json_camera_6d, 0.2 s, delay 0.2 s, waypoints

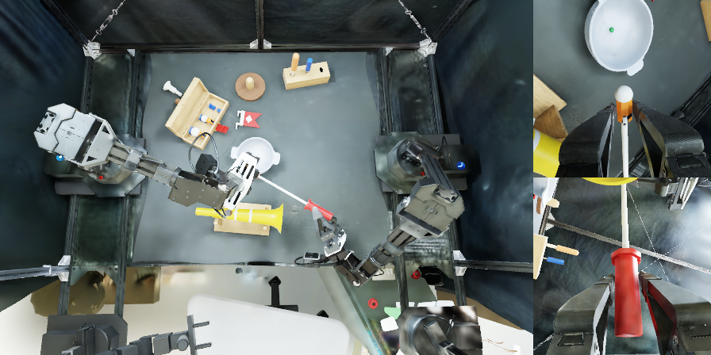R 136 88 901, -55 -84 -3, -25 19 -95, 21. L -37 -9 914, 27 -24 93, 43 -84 -34, 15. Camera 1058, 1 -21 -98
{"right": {"position": [0.136, 0.088, 0.901], "rotation": [-0.798, 0.515, 0.312, -0.247, 0.192, -0.950], "gripper": 0.021}, "left": {"position": [-0.037, -0.009, 0.914], "rotation": [-0.861, -0.492, 0.125, 0.430, -0.838, -0.336], "gripper": 0.015}}

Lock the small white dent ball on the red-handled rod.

{"right": {"position": [0.136, 0.088, 0.901], "rotation": [-0.800, 0.519, 0.303, -0.240, 0.186, -0.953], "gripper": 0.000}, "left": {"position": [-0.034, -0.008, 0.916], "rotation": [-0.861, -0.493, 0.122, 0.432, -0.838, -0.334], "gripper": 0.000}}
